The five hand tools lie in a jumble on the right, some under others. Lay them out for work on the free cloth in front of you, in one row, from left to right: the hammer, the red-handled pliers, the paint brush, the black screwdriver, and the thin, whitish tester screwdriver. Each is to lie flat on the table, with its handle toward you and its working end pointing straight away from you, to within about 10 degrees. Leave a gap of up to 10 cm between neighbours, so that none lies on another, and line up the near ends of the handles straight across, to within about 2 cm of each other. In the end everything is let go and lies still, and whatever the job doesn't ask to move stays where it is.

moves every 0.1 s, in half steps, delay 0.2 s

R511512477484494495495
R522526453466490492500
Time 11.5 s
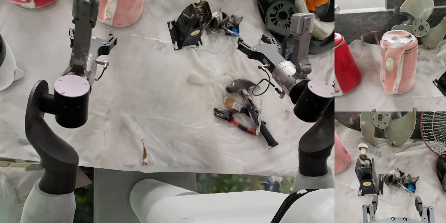C574 R598665333482555581598501521071e631658210 L492666330511556582599499487071e471660205

R543530432451484484490
R559548405433478473492e720328577
R580568372414472462488e717272597
R602582343397468451491e694230614
R627588327401474447488e655234588
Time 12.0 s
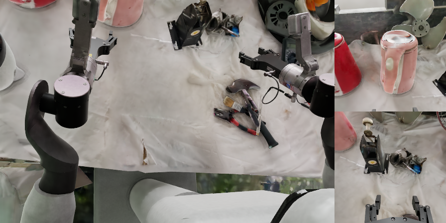C574 R599670323476574562595505531059e650646217 L492666330511556582599499487071e471660205

R657586320411482446492e615256554
R664570345438496455490e578310502
R632550383465504472494e544374466
R565530431487502489494
R524522453496498496500
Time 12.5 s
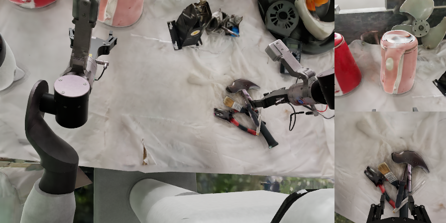C574 R617687292493599512589501546043e674609229 L492666330511556582599499487071e471660205

R513514471
R503506486
hold
hold
hold
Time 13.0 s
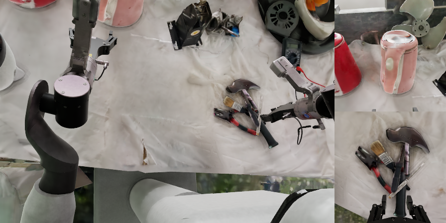C574 R623690284496600508589500546039e677602225 L492666330511556582599499487071e471660205

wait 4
R498524506494510498491
R499548512490518497491
R493568520488522497494
R491578522488524497500
R491570514492516498500
R494560506496508498500
R498546500e491510518
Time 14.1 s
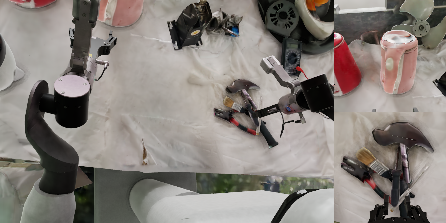C574 R623705287500600500595500531030e672614231 L492666330511556582599499487071e471660205

R496534498e495498516
R502516506
R500510504
R498506502500500502470
R500502502500500502470
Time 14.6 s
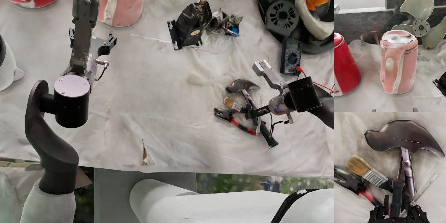C574 R622714287501600498596499529030e670617235 L492666330511556582599499487071e471660205

R500502500500500500479
R500500500500500500479
R500500500500500500479
hold
hold
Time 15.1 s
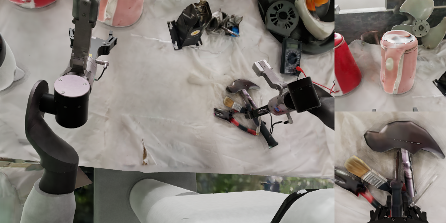C574 R622714287501600498596500529022e670617235 L492666330511556582599499487071e471660205

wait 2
R498474500
R498446500
R464432506506506500490
R430434504510512501490
R392466496514514503490
R375498490516516503490
R361512479512516505490e451558553
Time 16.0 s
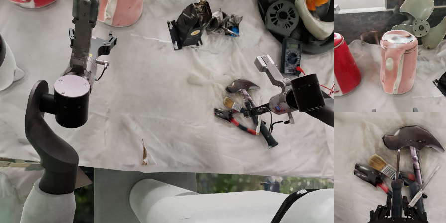C574 R613702287500600502598499521022e670616237 L492666330511556582599499487071e471660205

R363514479512518503490e439550567
R379520488514514501490
R391528488512512501490
R436546493508506500490
R468556502504500500490
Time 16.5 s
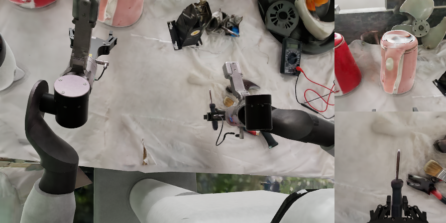C574 R581706283499599515600500503022e657628250 L492666330511556582599499487071e471660205

R492552498
R498540496e487496517
R502524500e493484522
R504510506
R502502504502500498514
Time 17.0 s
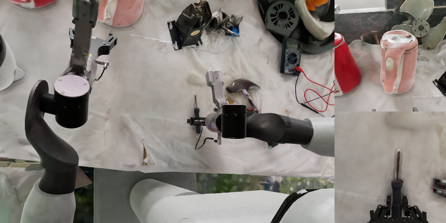C574 R574718282499599516600501501022e649631256 L492666330511556582599499487071e471660205

R502500502502500498511
R502500502502500498509
hold
hold
hold
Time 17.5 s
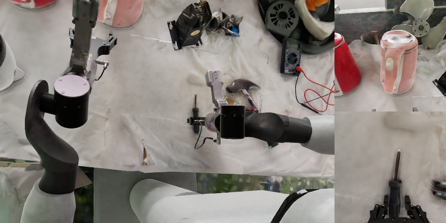C574 R574719282500598517600500501031e649630258 L492666330511556582599499487071e471660205

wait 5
R500474496502500502500
R500450492506500502500
R517422487508502502500
R533408484508504502500e544440498
R575430484502510500500e567424475
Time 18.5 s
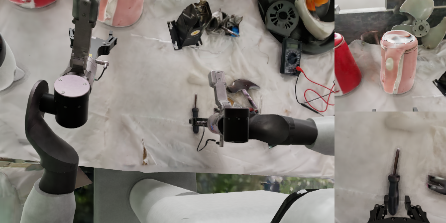C574 R575712281500598520600500501031e652627256 L492666330511556582599499487071e471660205

R610456488498514498500
R628478487492518498500
R628488487490518501500
R624492492490518501495
R616492490490516501495
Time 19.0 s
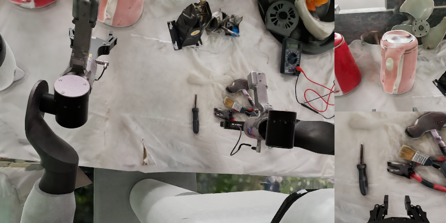C574 R597699276501598518600500491031e668610245 L492666330511556582599499487071e471660205

R600492495494514500500
R590494495494514500500
R568496497494510500500
R556496499498508498500
R530496500
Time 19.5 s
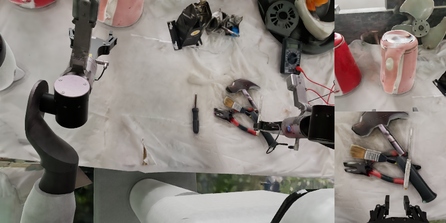C574 R622698274501600509598501480027e677596226 L492666330511556582599499487071e471660205

R512498501
hold
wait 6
R503516516492502498500
R506532530484502497500
R502544542482500495500
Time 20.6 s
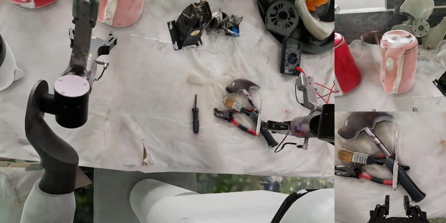C574 R627698274503600507597499477027e677594223 L492666330511556582599499487071e471660205

R502550544482500493500
R499550528488500497500
R501548510
R502540494
R502530492
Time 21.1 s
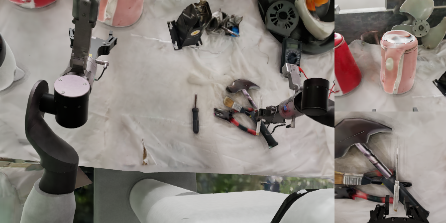C574 R629709282506600495597493476027e673604237 L492666330511556582599499487071e471660205

R500520494498500498487
R500514494498500498487
R498508494498500500477
R498506494498500500484
R498504494500500500490
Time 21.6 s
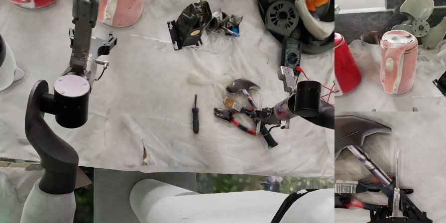C574 R629714282507600494597492476013e672606239 L492666330511556582599499487071e471660205

R498504494500498500490
R498502494498498500490
R498502494
R498502496
hold
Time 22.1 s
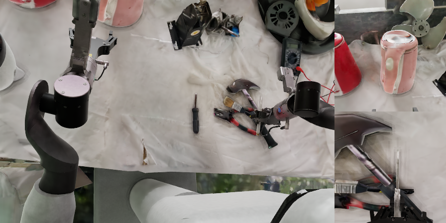C574 R629715282507600494597492476010e672606239 L492666330511556582599499487071e471660205

hold
R498476498504500500490
R498450498510498497490
R464438508516492497491
R427440514520488497490
R390466512518482501491
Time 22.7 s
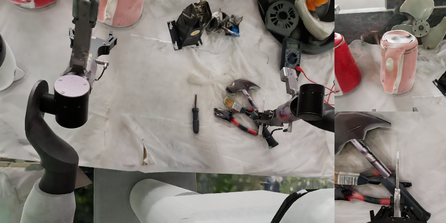C574 R628709280509600497597491477010e673605238 L492666330511556582599499487071e471660205

R372488511514478503490
R366502507510476501490
R368506505508476502490
R386522502502480502490
R406538503496486502491
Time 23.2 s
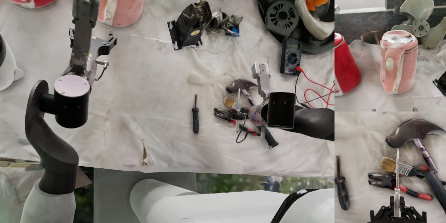C574 R600704283509599512599492492010e665612249 L492666330511556582599499487071e471660205

R444552503486492501490
R474558501480498501490
R494548506486502499491
R500536504490502499490
R500522502494500500491
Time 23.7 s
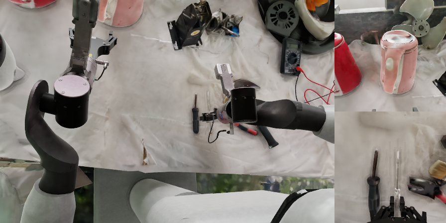C574 R584715283507600503600493502010e652622261 L492666330511556582599499487071e471660205

R500512502e495494510
R500504502500500500514e496490508
R500496508502500500514
R498496506502502500511
hold
